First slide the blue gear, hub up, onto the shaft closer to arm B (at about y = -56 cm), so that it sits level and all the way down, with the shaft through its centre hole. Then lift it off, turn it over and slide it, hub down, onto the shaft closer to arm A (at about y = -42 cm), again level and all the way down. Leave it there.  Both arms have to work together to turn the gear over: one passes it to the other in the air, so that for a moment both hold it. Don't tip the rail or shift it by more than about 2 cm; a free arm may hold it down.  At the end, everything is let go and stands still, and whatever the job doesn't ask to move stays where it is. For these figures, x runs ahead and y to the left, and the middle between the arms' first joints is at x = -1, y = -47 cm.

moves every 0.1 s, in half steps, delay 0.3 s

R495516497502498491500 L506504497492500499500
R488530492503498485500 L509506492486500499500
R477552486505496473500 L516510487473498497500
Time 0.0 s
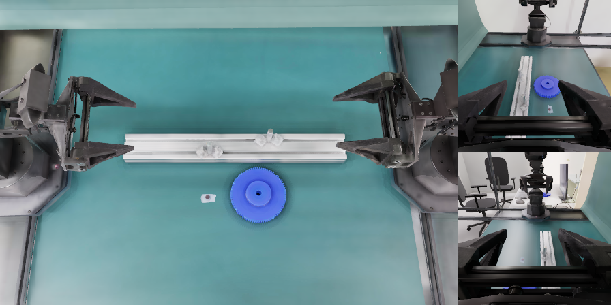C570 R544658320400500498498498600074 L462667321597522504504499400073

R470564479506494464500 L521514482462498495500
R476542480503494475500 L516510485471498495500
R474536478505492475500 L516510485469498496500
R467542478507492470500 L519514484463496497500
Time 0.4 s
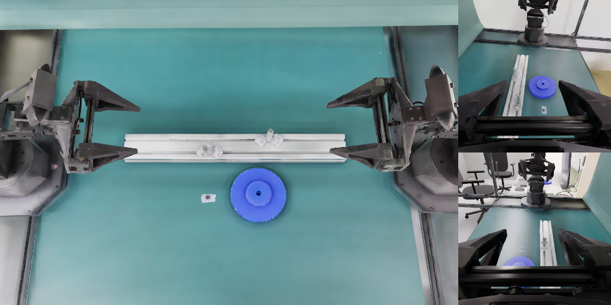C570 R542667319401513497496495600074 L464668319598522502504489401073

R474530480506492477500 L516510489471496497500
R470534481506492477500 L516510489471496497500
R463540478507492470500 L518514487465494496500
R470530483506492479500 L514508489473496497500
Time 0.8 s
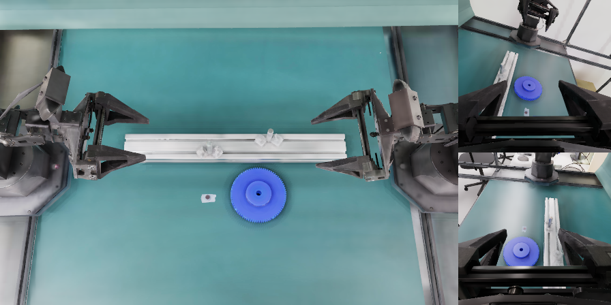C570 R538677317406532494492493599074 L467671317598521499506470405073

R470530479506490477500 L516510489471494497500
R463540478507490470500 L518512488465492498500
R470528481502492477500 L514508489473494497500
R468530480502492477500 L514508489473492497500
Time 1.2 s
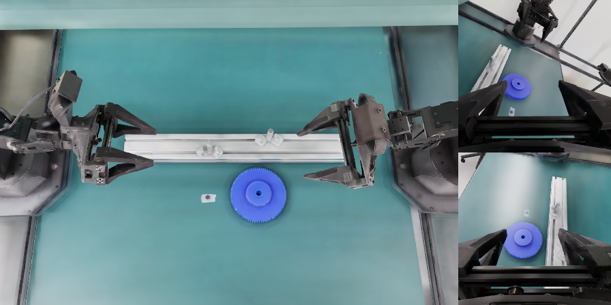C570 R533686314413549493487491599074 L470674314598520498508453412073

R459538479503492471500 L519514490467488496500
R466528482502492479500 L514508489473492497500
R466530480502490477500 L517510491473490497500
R461540477501488471500 L521512492467486496500
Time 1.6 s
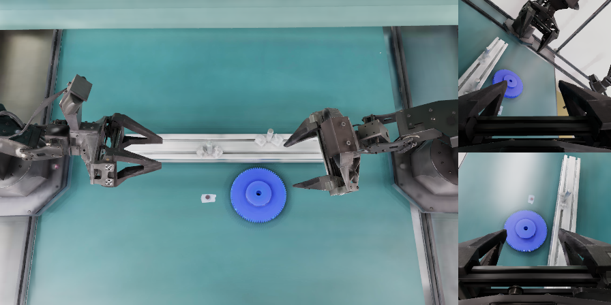C570 R529695312424565491480491598074 L473677312598520500512438422073

R468526482500492478500 L519504490475490495500
R469530485500490478500 L521502492474486493500
R467540486499488472500 L525504493468482492500
R470544489497490474500 L528510489466478490500
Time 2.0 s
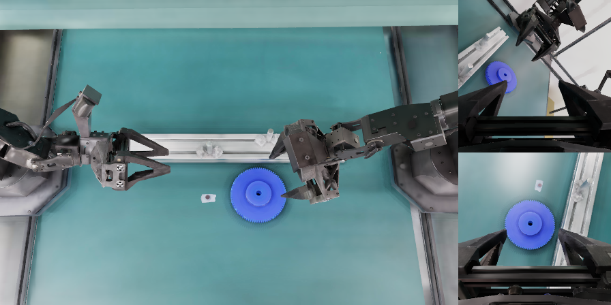C570 R524705309438578488473493596074 L475682311598521503518425436073

R474534493496494480500 L528514489466474490500
R481512497496498491500 L529516493467472488500
R486494499 L528516495467470488500
R488484500 L526518497471466485500
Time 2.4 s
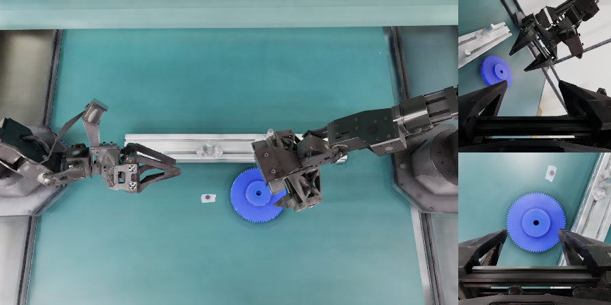C570 R520715307455588485465498594074 L479687309597521511523415453073

R486480501499502506500 L526518497475464484500
R486480501499500506500 L524518500478464480500
R488480500499500506500 L523518502480464479500
R488478500499502506500 L519518505483462477500
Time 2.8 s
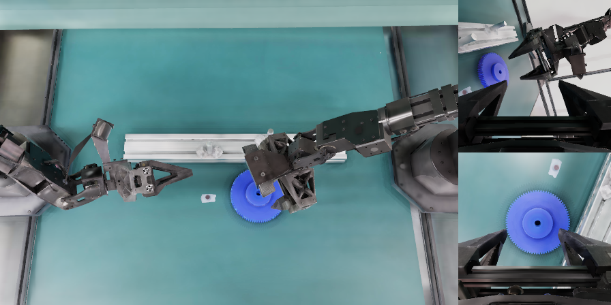C570 R520718306459590483464501593074 L483692308595519526526407475073

R488478500499502506500 L517516505485462474500
R488478500499500506500 L515516505487462474500
R487480498499500506500 L516514507489462472500
R487478498499502506500 L514516510491466475500
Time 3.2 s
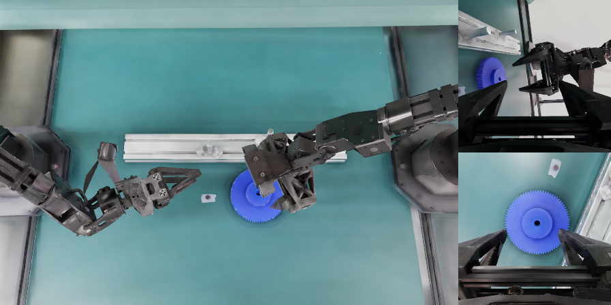C570 R520718307459590484464501593074 L487699309588513546520402490073

R488480500499502506500 L512514510494472479500
R487480498499502506500 L510510508497478482500
R488480500497502507500 L510504508498486488500
R488480500497500507500 L509500506499492492500
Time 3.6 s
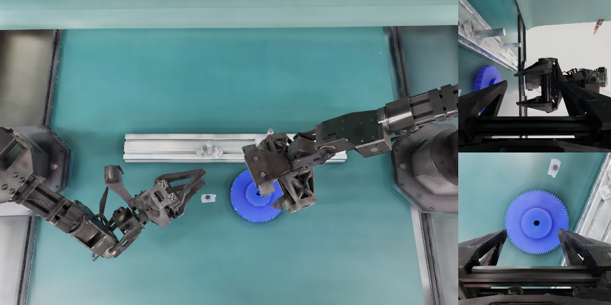C570 R520718307459590484464500593074 L489704311577505563508400498073

R489480498499500506500 L507500507499494494500
R490480500 L508498509499494494500
R490480500 L508498511497494496500
R490480500497502507500 L508496511497494496500
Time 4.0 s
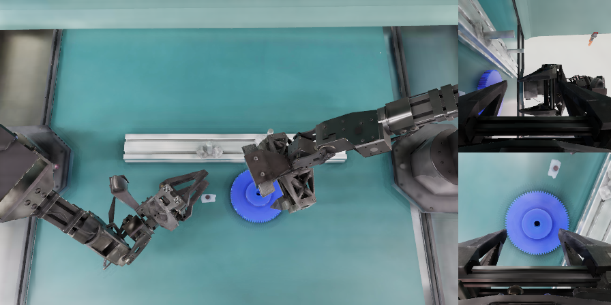C570 R519718307459590484464501593074 L490708311572501569504400498073

R489480498497502505500 L506492509497496494500
R489480498 L504488509497498494500
R490480500 L503484507
R490480500499502506500 L503484506
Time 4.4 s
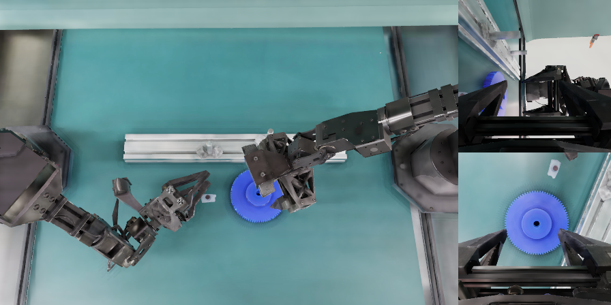C570 R519718307459590484464500593074 L491710312571501571504400498073

R490480500499502506500 L503484506
R490480500499502506500 L503484506
R489480498 L503484506
R490480500499502506500 L503484506
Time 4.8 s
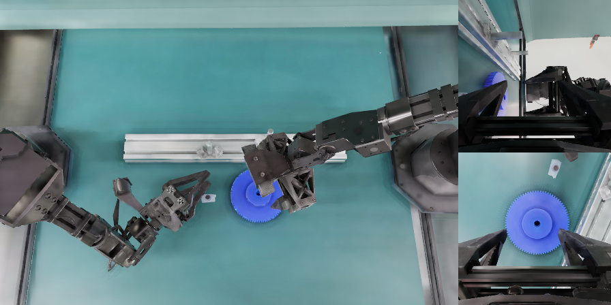C570 R519718307459590484464501593074 L491711312571501571504400498073

R489480498499500506500 L503484506
R489480498497500507500 L503482506
R490480500 L503484506
R490482500 L503484504
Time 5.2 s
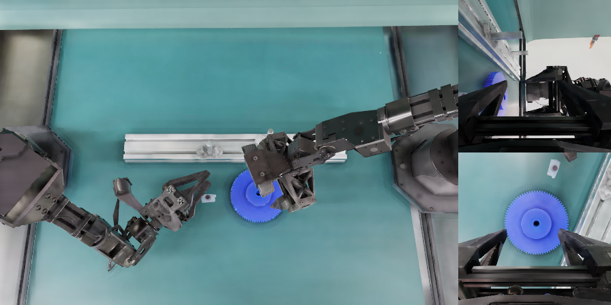C570 R519718307459590484464500593074 L491711312571501571504400498073

R492482499 L502484502
R490480502 L502486502
R492482501 L500486502
R492482501 L500486502
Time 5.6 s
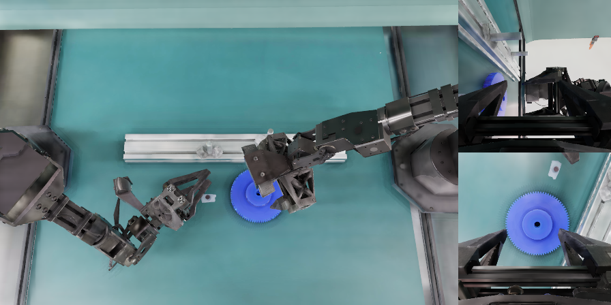C570 R519717306459589483464501593074 L491710312570501571503400498073

R492482501 L502486502
R492482501 L502486502
R492482501 L500486502
R492482501 L502486502
R492482499 L502486502
R492482499 L500488502
R494484501 L502486502
R494484501 L502486502
R490500502 L502486502
R489518504 L502486502
R491534506 L500486502
R495544507 L502490500
R499540506 L500494500
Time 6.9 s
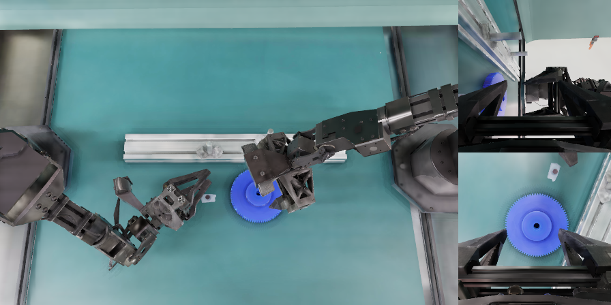C570 R518717306457589483464500593074 L491710312570501571503400499073

R503528506 L500496502
R503524504 L500496502
R505524503 L500496500
R504522501 L500496500
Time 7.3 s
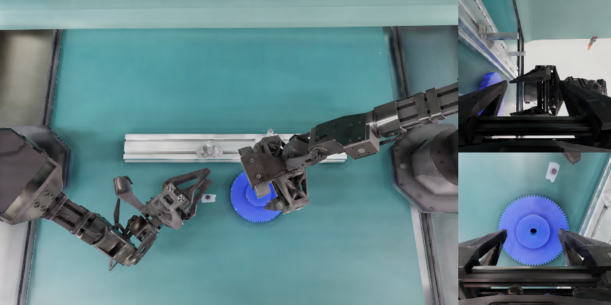C570 R516723307456588483464500593074 L491709312570501571502400499073

R504518501 L500496500
R507520503 L500496500
R504518501 L500496500
R504518501
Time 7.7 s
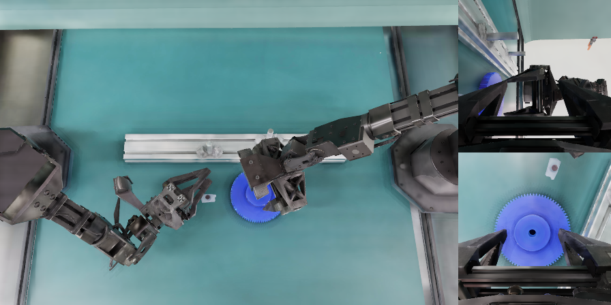C570 R516727307456588483464500593074 L491709313570501571502400499073

R506514501
R506506501
R506504501
R504502501
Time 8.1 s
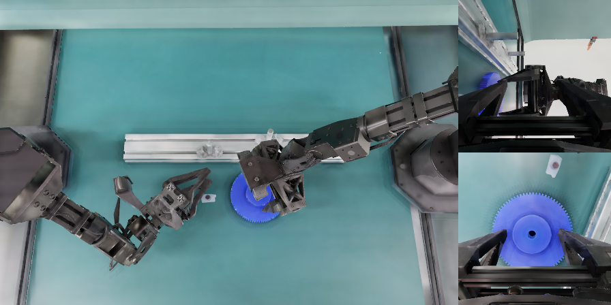C570 R516730307456588483464500593074 L491709313570501571502400499073

R506504501
R506504501
R506502501
R504502501
R504502501
R504502501
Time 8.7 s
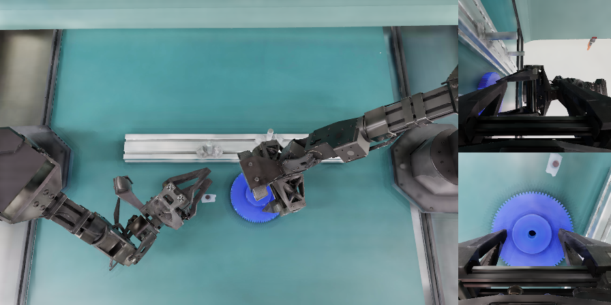C570 R516730307456588483464501593074 L491709313570501571502400499073

R504502501
R504502501
R504502501
R504502501
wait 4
R504502501502500500492
R509502502502500500492
R507504503500500498469
R504504501500500498473
R502504502500500498484
R500504500500500500486
R500502500500500500486
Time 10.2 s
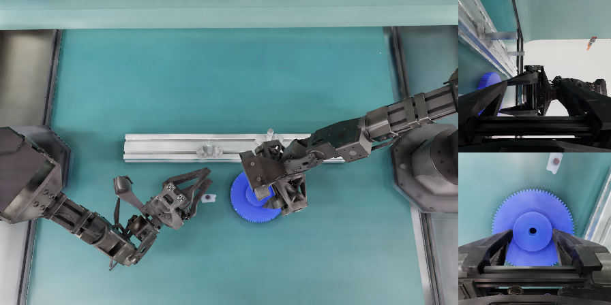C570 R517730308456588483465500594056 L491709313570501571502400499073

R502504500500500500486
R500482500
R502464500
R500424500
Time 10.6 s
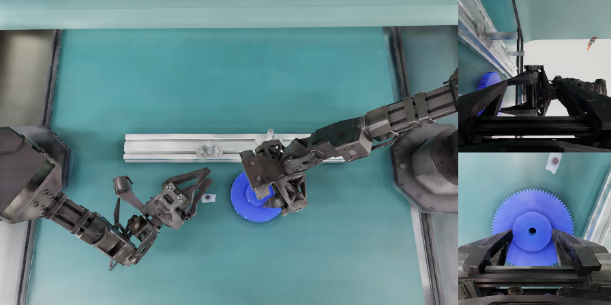C570 R517730308456588483465501594055 L491709313570501571502400499073

R492388501
R483370509501500506490
R481370518499500508490
R485390537499502508490
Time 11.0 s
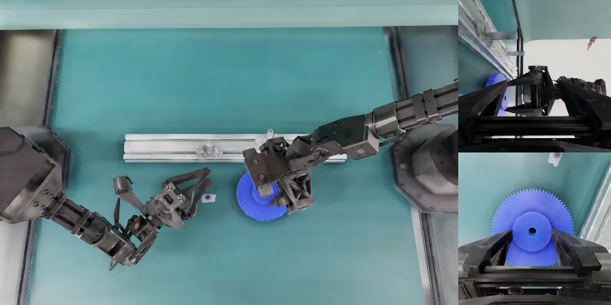C570 R520725308460590483464502593055 L491709313570501571502400499073

R487406551499502508490
R492430567499502508490
R494448576499502508490
R491460563498502509490
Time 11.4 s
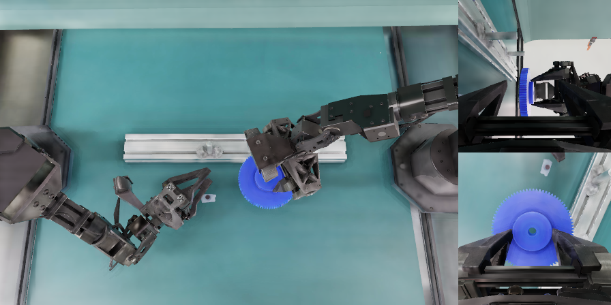C570 R521709312460590483464501593055 L491709313570501571502400499073

R491468561498502509490
R490474557498502511490
R489476553498502511490
R488478547498502509490
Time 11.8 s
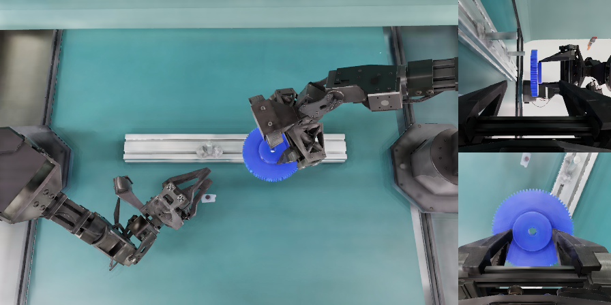C570 R523705325461591484464501593055 L491709313570501571502400499073

R489480527497502507490
R488486521499502506490
R485488517499502506490
R485492519499502506490
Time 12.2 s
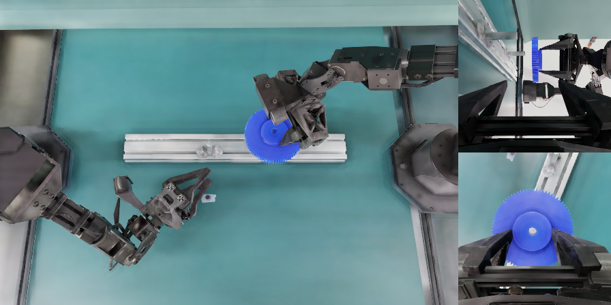C570 R524704334459590483464501593055 L491709313570501571502400499073

R487494519
R487494517
R488498512
R487502508
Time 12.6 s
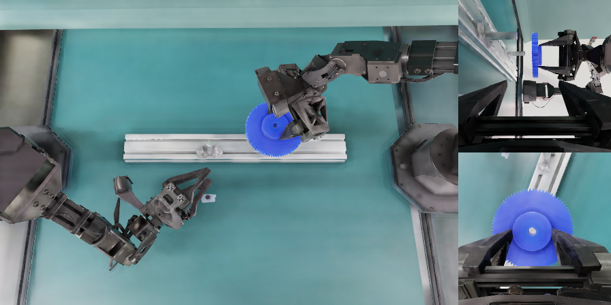C570 R525704337458589483463500593055 L491709313570501571502400499073

R487504506
R488502502
R490498500
R489494498
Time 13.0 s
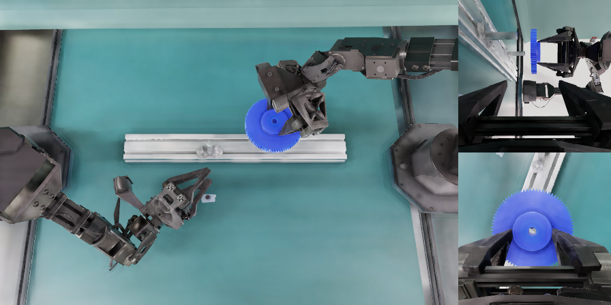C570 R524706340458589484463500593055 L491709313570501571502400499073

R491496498
R491494498
R491494498
R491494498
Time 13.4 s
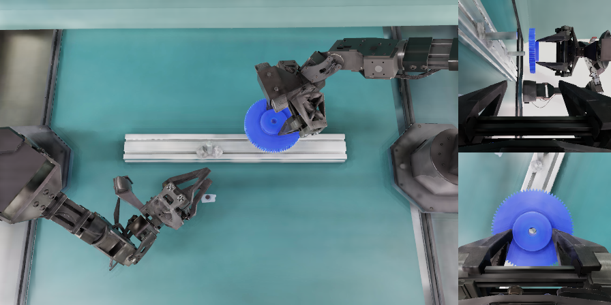C570 R524706340457589483464500593055 L491709313570501571502400499073

R492494499
R492494499
R491494498
R492494499
R491494498
R492494499
R492494499
R491498494
R492502489
R493504485
R491504483
R491506483
R492510487
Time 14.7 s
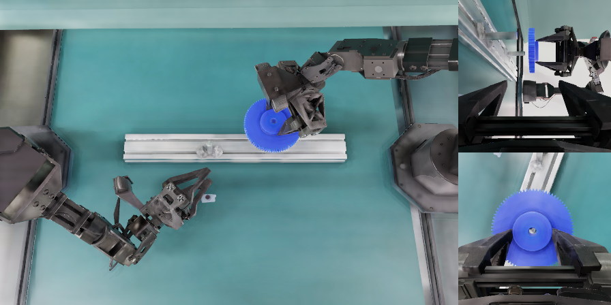C570 R524707340457589484464500593055 L491709313570501571502400499073

R492508489
R492502489
R492500489
R492498491
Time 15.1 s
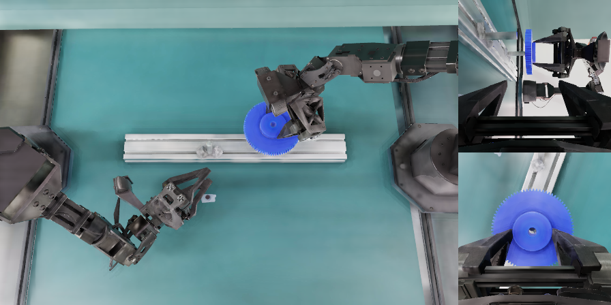C570 R524709339457589484465500594055 L491709313570501571502400499073

R492496491
R492496491
R492496489
R492498489
R492494491
R492494491
R492496491
R492494491
R492494491
R492496489
R492496489
R492496489
R492496489
R490494490
R492496489
R490494492
R490494492
R492496491
R492496491
R490494492
R490494492
R490494492
R490494492
R492496491
R492494491
R493494495
R494494499
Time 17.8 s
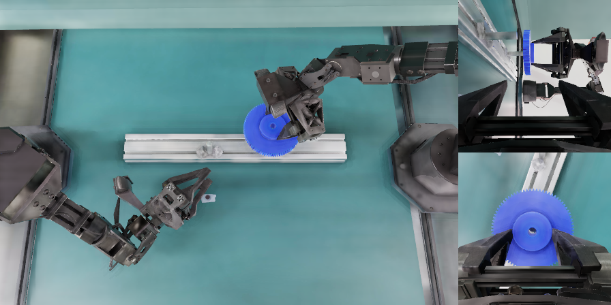C570 R524710339457589484465500594055 L491709313570501571502400499073

R494494499
R494494499
R494494499
R494494499
R494494499
R494494499
R494496499
R498498498
hold
